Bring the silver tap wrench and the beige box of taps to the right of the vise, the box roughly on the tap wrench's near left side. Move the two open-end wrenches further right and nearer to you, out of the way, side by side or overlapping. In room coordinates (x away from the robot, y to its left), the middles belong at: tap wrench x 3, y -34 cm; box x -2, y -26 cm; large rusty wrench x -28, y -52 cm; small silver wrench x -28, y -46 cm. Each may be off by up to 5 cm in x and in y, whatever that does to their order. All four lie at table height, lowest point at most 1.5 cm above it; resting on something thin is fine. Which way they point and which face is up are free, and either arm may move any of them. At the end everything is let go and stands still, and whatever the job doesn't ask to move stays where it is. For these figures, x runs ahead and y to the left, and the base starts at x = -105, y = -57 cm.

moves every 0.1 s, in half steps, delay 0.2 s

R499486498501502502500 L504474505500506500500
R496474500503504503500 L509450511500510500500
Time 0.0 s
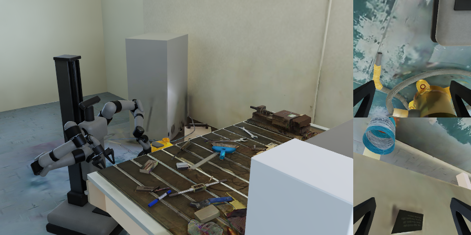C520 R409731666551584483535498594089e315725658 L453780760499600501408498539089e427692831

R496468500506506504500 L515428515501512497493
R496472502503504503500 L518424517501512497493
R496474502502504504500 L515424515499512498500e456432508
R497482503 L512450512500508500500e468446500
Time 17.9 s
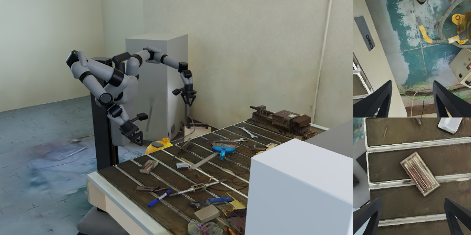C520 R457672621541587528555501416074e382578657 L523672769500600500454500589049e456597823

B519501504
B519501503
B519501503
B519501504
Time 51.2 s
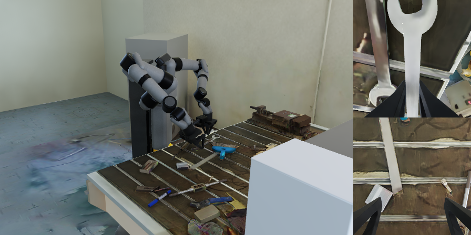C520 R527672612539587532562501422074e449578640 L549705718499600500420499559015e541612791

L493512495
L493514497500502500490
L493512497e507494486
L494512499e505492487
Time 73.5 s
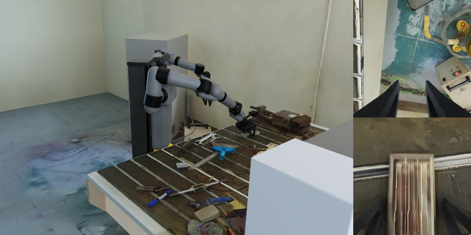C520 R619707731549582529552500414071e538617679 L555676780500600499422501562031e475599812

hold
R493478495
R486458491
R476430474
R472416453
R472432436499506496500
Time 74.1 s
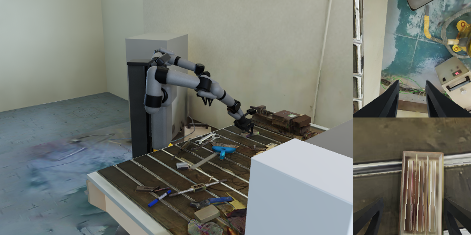C520 R614701732547583531554501416071e536612676 L555676780500600499422501562031e475599812

R475454430499506496500
R471470429
R481482447
R485486448
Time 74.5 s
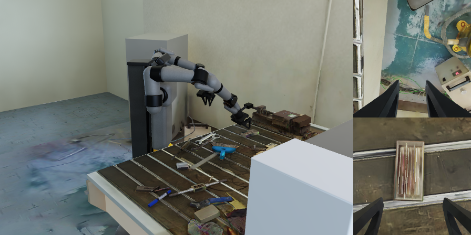C520 R606692720548583530553500415071e531601667 L555676780500600499422501562031e475599812

R477490439
R466496425
R484492442
R483488450502504498500
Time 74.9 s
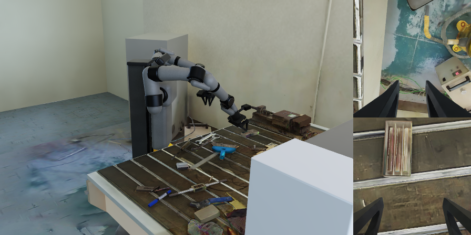C520 R601692710548583529552500414071e526597659 L555676780500600499422501562031e475599812

R474492444
R464496428
R482492443e469476480
R483488450e470478482
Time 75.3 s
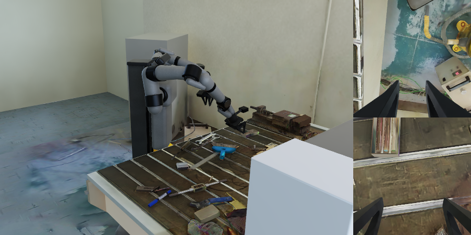C520 R595692699548583529551500414071e520593653 L555676780500600499422501562031e475599812

R473490448
R465494432
R482492443
R483488450499504496495
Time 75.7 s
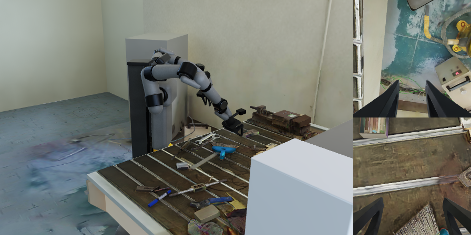C520 R589691688548583528551500414071e514590648 L555676780500600499422501562031e475599812

R473490449502502498495
R462496435e449498453
R478494445e460504457
R479494447
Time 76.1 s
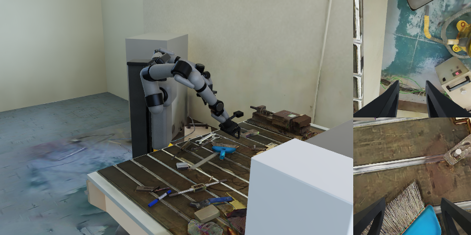C520 R584690678549582528550499413066e507588643 L555676780500600499422501562031e475599812

R467496448
R459498433
R479492447e453510461
R482488455499504496500e453514459
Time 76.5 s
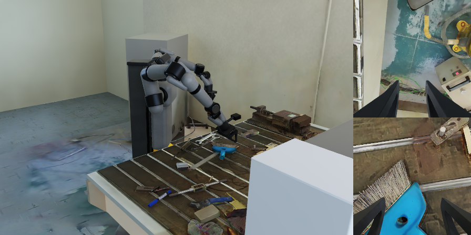C520 R578691667548583528550500413066e498588637 L555676780500600499422501562031e475599812

R470494445
R455506422
R470500447
R480490453e452512475
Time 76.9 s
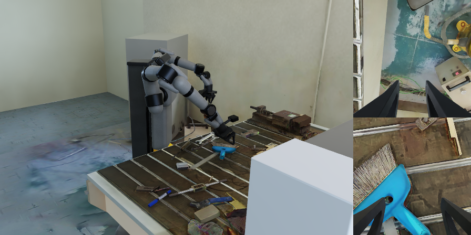C520 R572691657549583527549500413066e489590631 L555676780500600499422501562031e475599812

R474490444e441516472
R460498425
R466506446501504504500
R473500450500504500495
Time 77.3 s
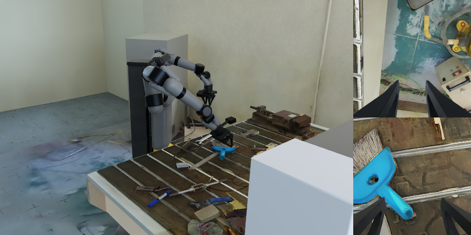C520 R568689647550582527549499413066e479591627 L555676780500600499422501562031e475599812

R472492443500502498495e449510488
R462494426e438514486
R472498447
R472500453
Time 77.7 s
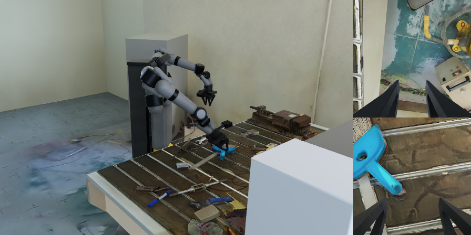C520 R562689636551582527548498412061e471593626 L555676780500600499422501562031e475599812

R467498441
R460498427
R472496447
R476492454500504498500
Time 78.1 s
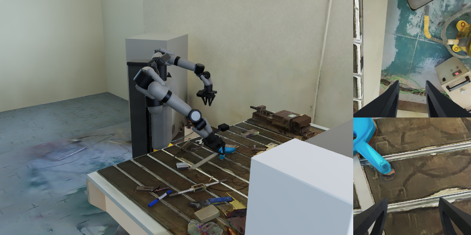C520 R555690626550583527548500412061e464594625 L555676780500600499422501562031e475599812

R470494447e465510497
R461496431e463510498
R469500447
R467504452
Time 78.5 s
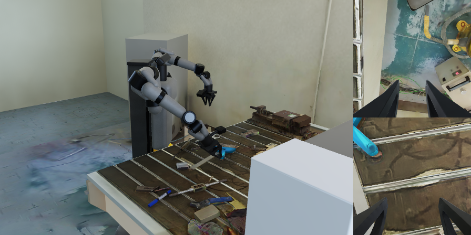C520 R551688615551582526547499412061e459595625 L555676780500600499422501562031e475599812

R468498445
R459498431
R469500449
R470500455
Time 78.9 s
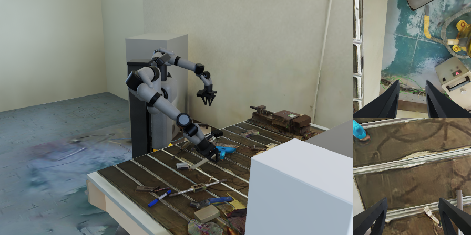C520 R545688605551582526546499411061e456596626 L555676780500600499422501562031e475599812

R467498448500500500500
R459498429
R469500451
R474502456500502500495
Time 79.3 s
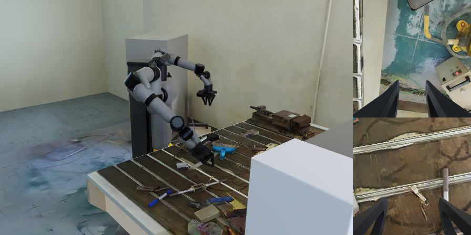C520 R538689594551582525545500411061e455597625 L555676780500600499422501562031e475599812

R473502450502500498495
R464506434
R475506458
R481506469
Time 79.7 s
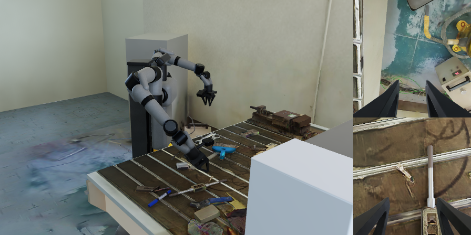C520 R532690583551582525545499410056e456598624 L555676780500600499422501562031e475599812

R488504470
R486506470
R489504478
R495502487
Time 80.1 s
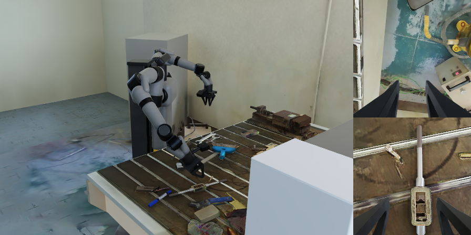C520 R527692576551583524544499410056e459599623 L555676780500600499422501562031e475599812

R499500488
R500500490
R500498492
R501498494
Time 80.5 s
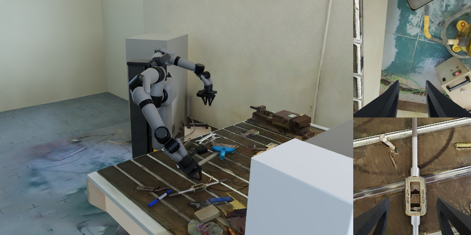C520 R526693573551583524544500410056e461600622 L555676780500600499422501562031e475599812

R501496494
R501498494
R501498494
R504496497
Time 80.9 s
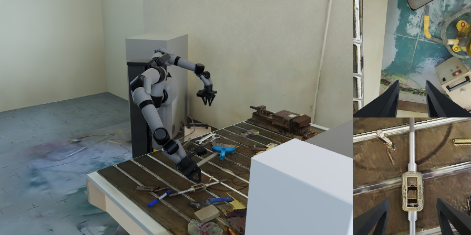C520 R524694571551583524544500410056e462601622 L555676780500600499422501562031e475599812

R506494501
R507494503
R507494503
R506494501
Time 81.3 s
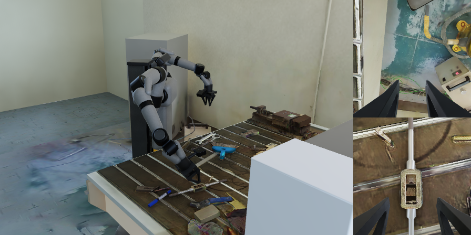C520 R524694571551583525544500410056e462601621 L555676780500600499422501562031e475599812

R506494501
R504496501
hold
hold
hold
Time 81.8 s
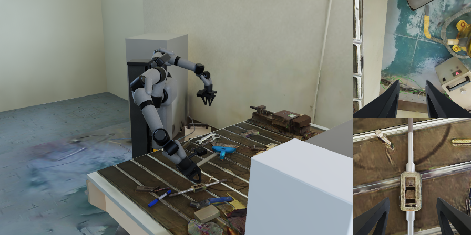C520 R525694571551582525544500410056e463601621 L555676780500600499422501562031e475599812

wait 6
R501518504
R504538507
R506552511
R508550511501498504500
R506540507
R505530505
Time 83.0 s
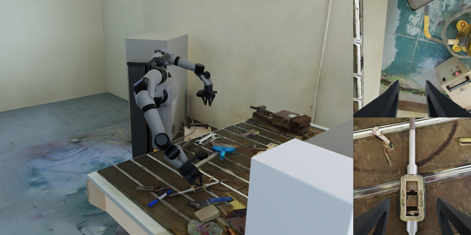C520 R527702573551582526545500411056e467604619 L555676780500600499422501562031e475599812

R504520501
R504514499
R504508499
R506504499
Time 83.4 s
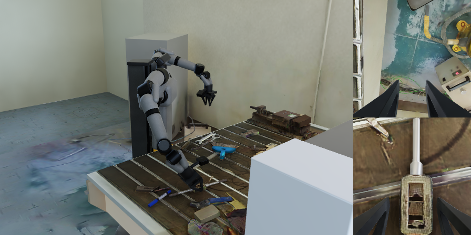C520 R527707574550583526545501411056e470606618 L555676780500600499422501562031e475599812

R504502499498500498460
R502502500498500498460
R498502502500500500460
R498500500500500502464
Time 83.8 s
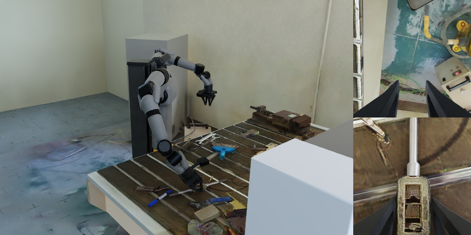C520 R528708574551582525545500411036e471607618 L555676780500600499422501562031e475599812

R496500499500500502464
R498500500500500500464
R496476499
R489452498
R489418494
